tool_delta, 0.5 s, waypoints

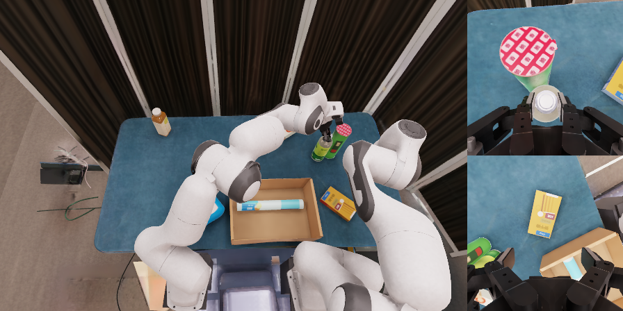R 454 903 382, 0 100 0, -45 0 -89, 85. L 412 1006 633, 47 88 -4, -7 -1 -100, 29. Camera 1205, -1 88 47, 100 1 0

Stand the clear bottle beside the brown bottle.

R500500500 L520500464501499500472
